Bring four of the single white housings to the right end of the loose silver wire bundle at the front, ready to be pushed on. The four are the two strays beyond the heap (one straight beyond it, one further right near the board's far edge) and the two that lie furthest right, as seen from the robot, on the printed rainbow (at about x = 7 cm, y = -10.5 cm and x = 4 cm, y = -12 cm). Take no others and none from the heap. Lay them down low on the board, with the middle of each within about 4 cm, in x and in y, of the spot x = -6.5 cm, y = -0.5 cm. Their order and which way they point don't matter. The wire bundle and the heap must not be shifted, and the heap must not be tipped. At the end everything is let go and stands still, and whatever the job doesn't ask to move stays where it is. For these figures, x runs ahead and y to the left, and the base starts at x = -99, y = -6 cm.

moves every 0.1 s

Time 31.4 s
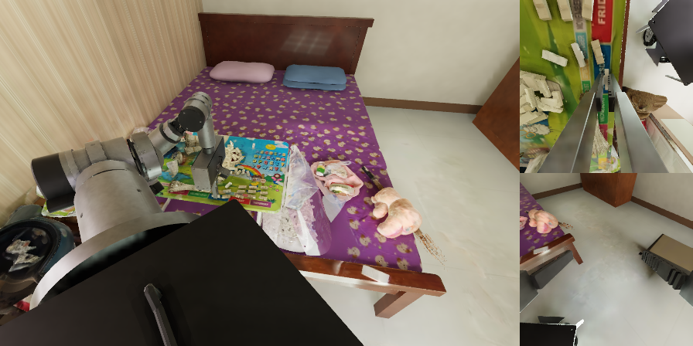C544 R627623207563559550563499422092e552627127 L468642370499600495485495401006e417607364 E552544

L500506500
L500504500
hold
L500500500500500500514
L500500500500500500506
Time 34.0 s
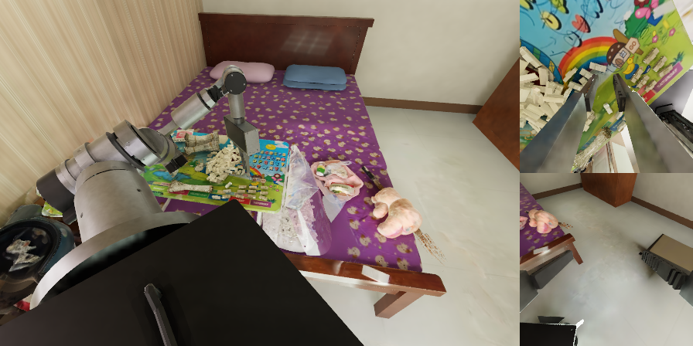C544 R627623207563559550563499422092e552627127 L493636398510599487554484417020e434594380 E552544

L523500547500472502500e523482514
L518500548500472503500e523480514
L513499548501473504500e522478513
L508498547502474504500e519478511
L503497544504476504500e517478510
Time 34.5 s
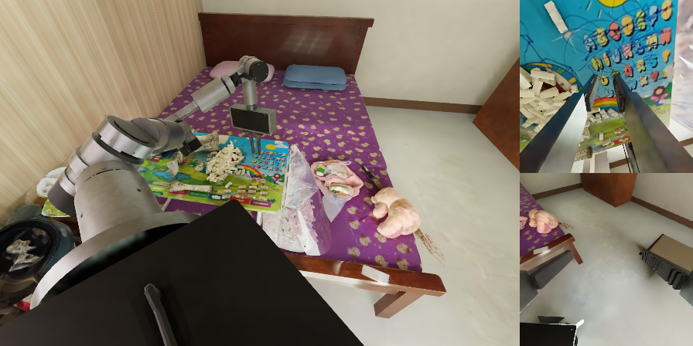C544 R627623207563559550563499422092e552627127 L501637423508600494589490455020e445584386 E552544

L499496541504478504500e515479508
L496495537504480504500e514480507
L494494532504483503500e511482506
L493494526504487503500e508486504
L494495519503490502500e506489503
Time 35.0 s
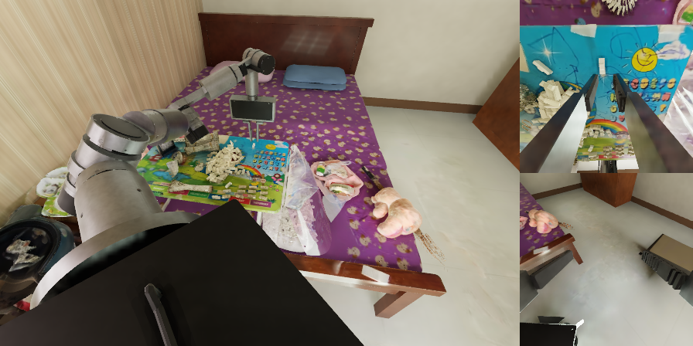C544 R627623207563559550563499422092e552627127 L498635440502600502599498484020e451575389 E552544

L497497510501494501500e504493502
L499499504e502497501
hold
hold
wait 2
L499504500501501500500
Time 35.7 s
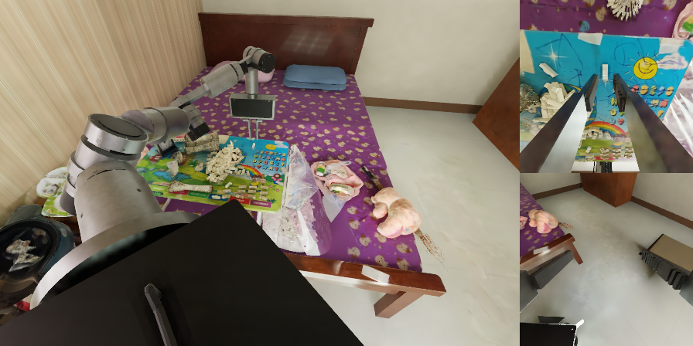C544 R627623207563559550563499422092e552627127 L498634441501600503599499488020e452573390 E552544

L498508500
L498512499
L499513500
L499513500
L500512500
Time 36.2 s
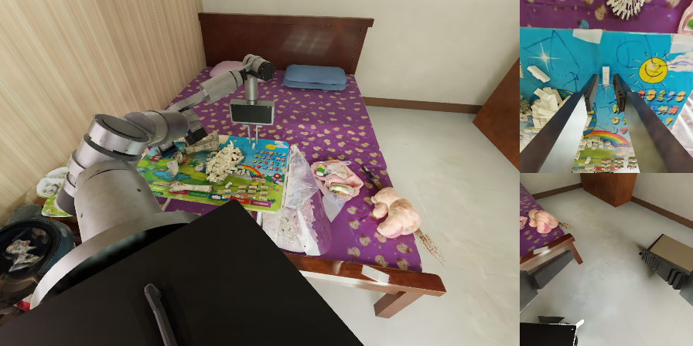C544 R627623207563559550563499422092e552627127 L498640442501600504599499487020e450576389 E552544

L500508500
L500506500
L500506500
L500504499
L500502500
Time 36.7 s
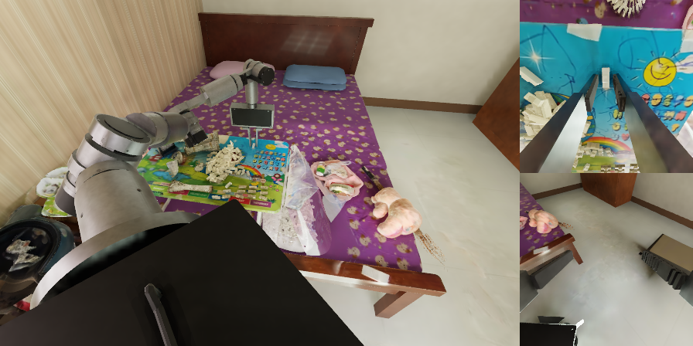C544 R627623207563559550563499422092e552627127 L498643441501600504599499487020e450578388 E552544

L500501500500501500480
L500500500500501500480
L500500500500500500490
L500500500500500500493
L500500500500500500493
L500499500500500500493
L500493500
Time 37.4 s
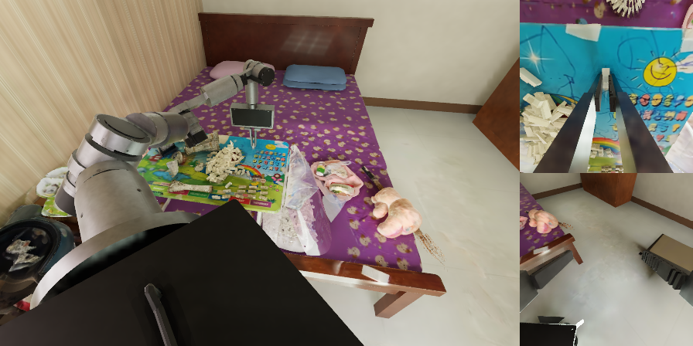C544 R627623207563559550563499422092e552627127 L498643441501600504599499486008e450578388 E552544

L500488500
L500486500
L500485500
L500485500
L500485500
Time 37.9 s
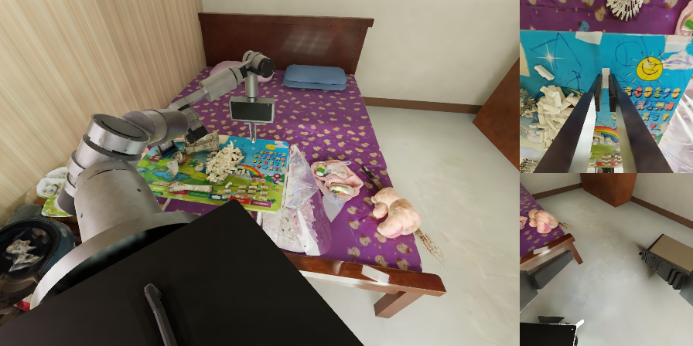C544 R627623207563559550563499422092e552627127 L498636441501600504599499486008e450575389 E552544

L500491500
L500497501
hold
hold
L501500498499501500493e501500500
L503501491498505499493e499504499
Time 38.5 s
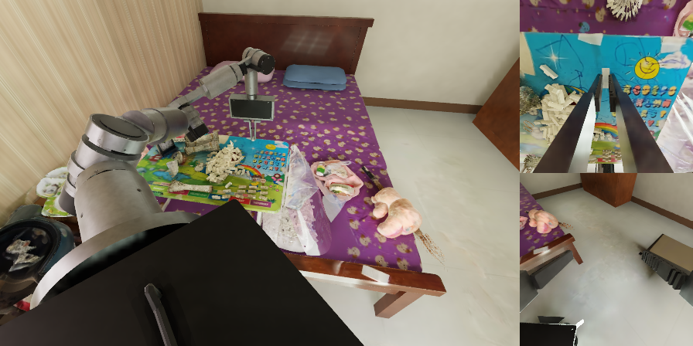C544 R627623207563559550563499422092e552627127 L498635441502600503599499485008e450575389 E552544

L507502483498510498493e496509497
L507504476497514498493e494514496
L507505469496518497493e493517494
L505504463496522497493e490520493
L501503459497524497493e488523491
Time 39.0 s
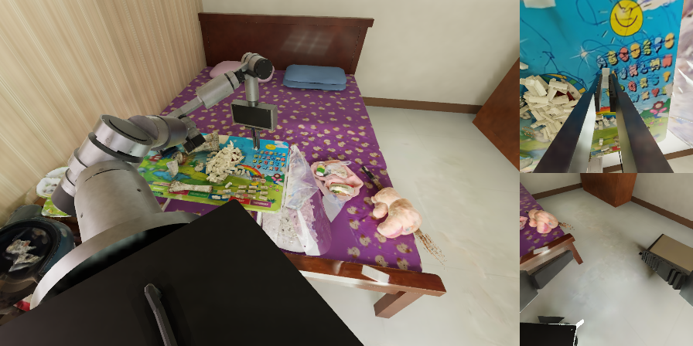C544 R627623207563559550563499422092e552627127 L501636425507600496588492454008e446583387 E552544

L497502456497526496493e486524489
L491501454498528496493e483524487
L485500454499529497493e482524486
L480500455500529498493e481523485
L475499456502529498493e479522483
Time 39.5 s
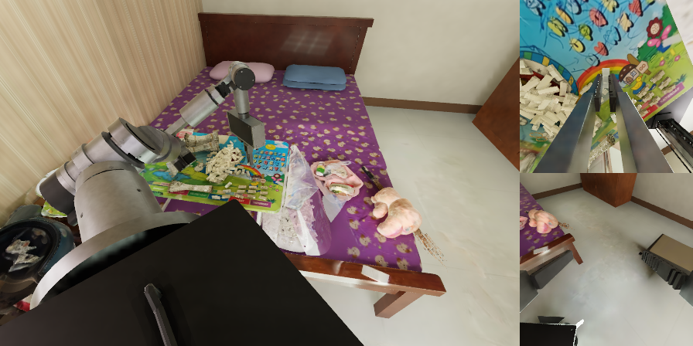C544 R627623207563559550563499422092e552627127 L495636404509599490556487418008e439594381 E552544

L470499458503529499493e478520482
L467500461503527500493e478517482
L467499465504526501493e479515483
L467499469505524502493e480512484
L468499474505521503493e481510485
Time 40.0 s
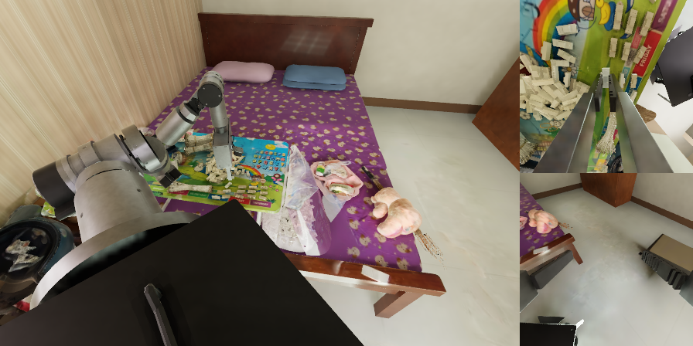C544 R627623207563559550563499422092e552627127 L479635385505600494509494401008e427603372 E552544

L471500478504518503493e484508486
L476500482504514503493e486506488
L482500487503510502493e490504491
L489500493502506501493e494502495
L496500497e498500498
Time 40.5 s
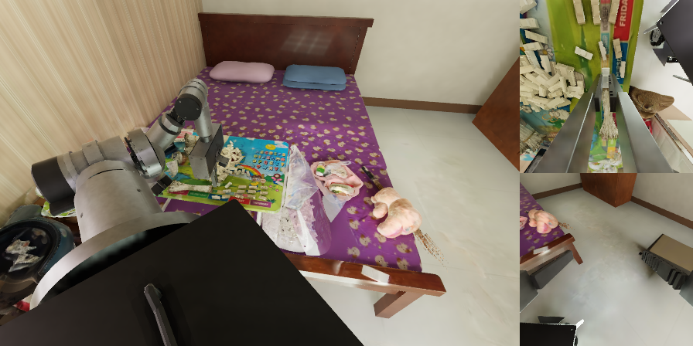C544 R627623207563559550563499422092e552627127 L467635377501600501485501401008e421606367 E552544

hold
hold
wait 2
L501502500
L501505500499500500493
L501509499e489496498
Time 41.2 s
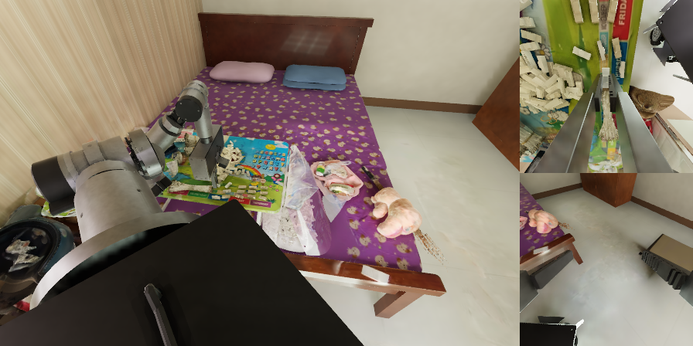C544 R627623207563559550563499422092e552627127 L468636376501600500485500401008e420606366 E552544

L500512499e486496496
L499513500
L499512500
L500508500
L500506500
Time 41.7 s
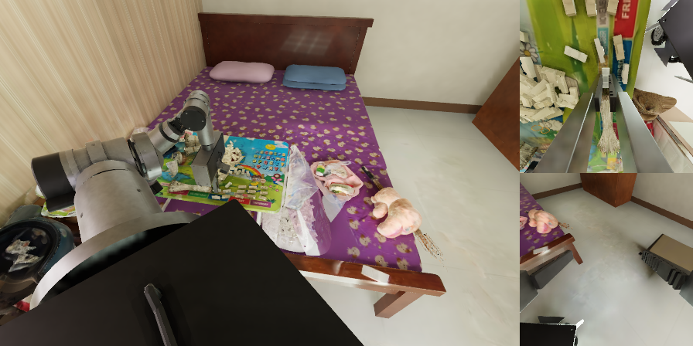C544 R627623207563559550563499422092e552627127 L468642377500600500485500401008e416607363 E552544

L500506500
L500504500
L500502500
L500500500500500500514
L500500500500500500506
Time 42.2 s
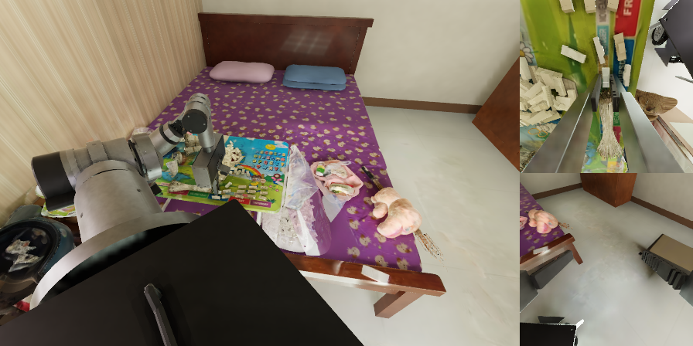C544 R627623207563559550563499422092e552627127 L468643377500600500485500401014e415607363 E552544

L500494500
L500488500
L500485500500500500506
L500485500500500500506
L500486501
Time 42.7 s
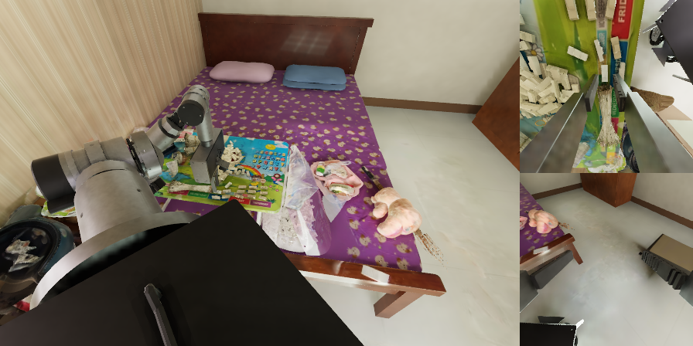C544 R627623207563559550563499422092e552627127 L467638376500600499485499401020e417605366 E552544

L501486501
L500491500e498489508
L500497500e495492504
hold
hold
